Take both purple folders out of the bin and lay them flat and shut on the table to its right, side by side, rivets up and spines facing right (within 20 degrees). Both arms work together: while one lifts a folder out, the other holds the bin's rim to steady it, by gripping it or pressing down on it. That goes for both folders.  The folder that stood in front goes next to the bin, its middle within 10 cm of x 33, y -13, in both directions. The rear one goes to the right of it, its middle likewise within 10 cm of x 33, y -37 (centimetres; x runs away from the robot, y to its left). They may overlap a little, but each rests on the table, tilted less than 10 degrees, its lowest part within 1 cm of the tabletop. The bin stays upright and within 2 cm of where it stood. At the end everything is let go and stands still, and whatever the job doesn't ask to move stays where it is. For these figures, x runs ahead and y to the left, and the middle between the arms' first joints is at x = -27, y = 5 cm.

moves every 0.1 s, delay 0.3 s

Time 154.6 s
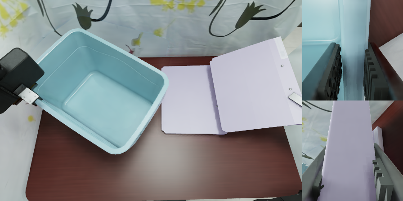C566 R618627310446522582544590505019e579632221 L420619302500600500445500417014e424475253

R504513501
R505513501498500500490e513508487
R505513501e514509485
R505515499
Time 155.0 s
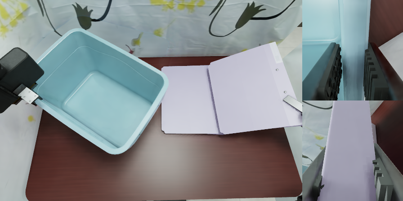C566 R619634310446524581544590503019e583636215 L420619303499600500445500417014e422475253

R506513500498500500490 Le490499501
R506513501 Le489499501
R506513501e510505492
R505513501498500500490e511505491
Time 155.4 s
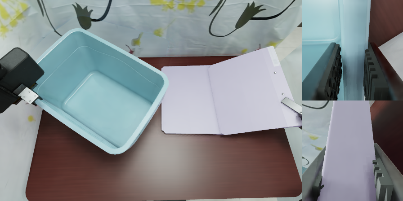C566 R621639311446526580544590501019e586637212 L420619303499600500444500417014e421475253

R505514500
R506512501
R505513501498500500490
R505513501 Le491499501
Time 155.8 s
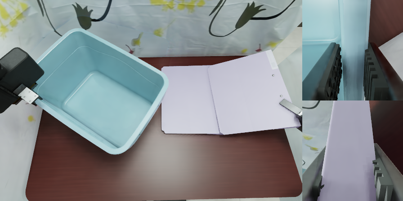C566 R623645311446528580544590499019e589639211 L420619303499600500445500417014e419475254

R506512501e510503494 Le491499501
R506513501498500500490e510503493
R505514500
R505513501
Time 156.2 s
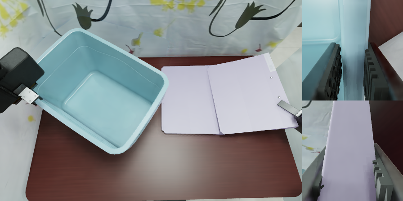C566 R625649312446529579544590498019e591639210 L420619303499600500444500417014e418474254

R506513501498500500490
R506513501
R506512501
R505508500498500497514 Le493500501
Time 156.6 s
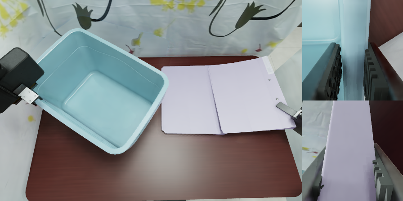C566 R627655312446531578544590495019e595640209 L420619303499600500444500417014e417474254

R505505499498500494505 Le492500501
R504503499499499493522
R504503499498499493518
R504502499498499493531 L500500500500500500514
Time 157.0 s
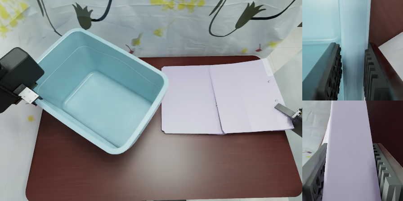C566 R629659312448535577549587493034e596640208 L420619303499600500445500417014e416474254

R504502499499499493523 L500500500500500500505
R508502498500500496509 L500500500500500500518
R512500497 L500500500500500500515
R514500496 L500500500500500500524
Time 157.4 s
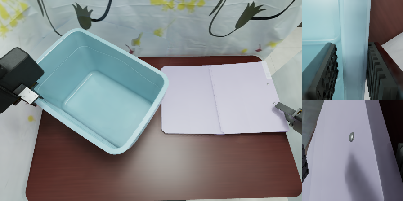C566 R631660312450542576557582492070e598641208 L420619303499600500444500417023e415474254

R514500496 L500500500500500500518
R508487498 L500484500500500500506
R502473499 L500468500e486482482
R500467500 L501460502e484478478
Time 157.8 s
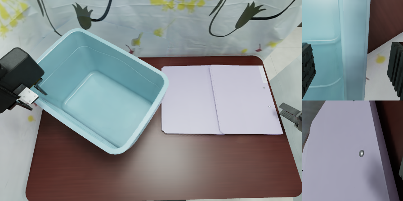C566 R636659311451542576558581492070e601641208 L420618302499600500444499417056e414472252

R499467501 L501459502
R500480501 L500475502
R501494501 L501492503
hold
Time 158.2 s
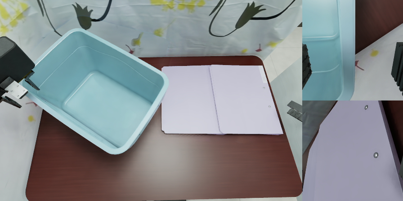C566 R636647310451542576558581492070e602641209 L420604302499600499444499417056e411468247

hold
hold
R493494506499502500500
R486488513499504500500
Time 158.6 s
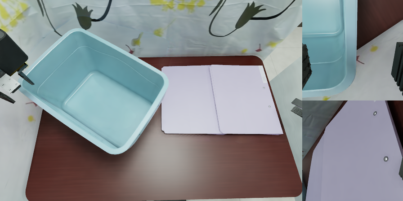C566 R636646310451542577558581492070e602640210 L420603302499600500444499417056e410466245

R475479522501507500500
R469473527501509500500
R464470529501509500500
R464469530501509500500
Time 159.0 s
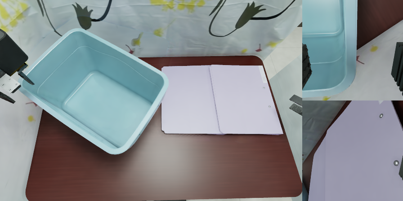C566 R632642315457543579557581487070e596639212 L420603302499600500444499417056e410466245

R463469530500509500500e473493502
R464469530500509500500e480495499
R464471528501508499500
R465471528501509500500
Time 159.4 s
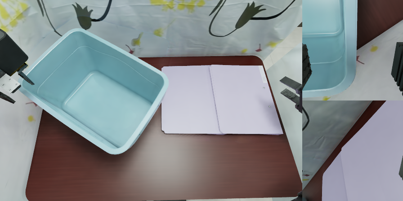C566 R618630328469543585554581478070e581635216 L420603302499600500444499417056e410466245

R463469529501509500500e479490507
R463468530501509500500e486492507
R471476523500506499500
R477480517501504500500
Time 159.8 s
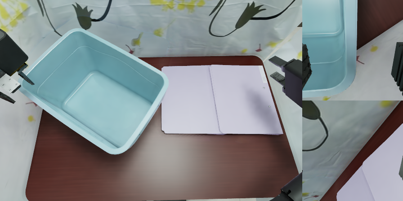C566 R604619339482543588550581470070e571631218 L420603302499600500444499417056e410466245

R488489509e502500503
R494496503e510505500
R502501500
hold
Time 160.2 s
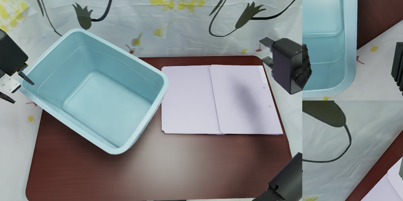C566 R595611347489542590548582467070e567629220 L420603302499600500444499417056e410466245

hold
hold
hold
hold
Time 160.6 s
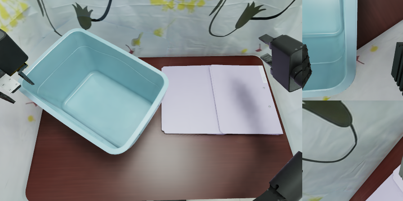C566 R596610347489542590548581468070e568629220 L420603302499600500444499417056e410466245

hold
hold
hold
hold
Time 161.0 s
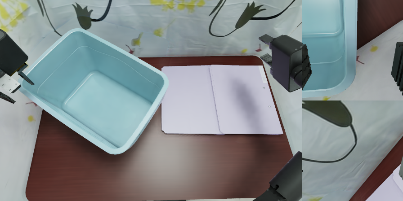C566 R596611347489542590548581468070e568629220 L420603302499600500444499417056e410466245

hold
hold
hold
hold
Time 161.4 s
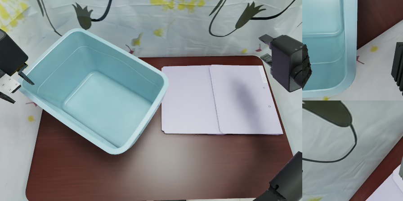C566 R596611347489542590548581468070e568629220 L420603302499600500444499417056e410466245

hold
hold
hold
hold
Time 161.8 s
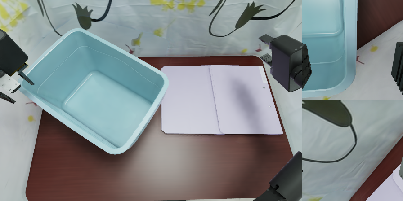C566 R596611347489542590548581468070e568629220 L420603302499600500444499417056e410466245

done
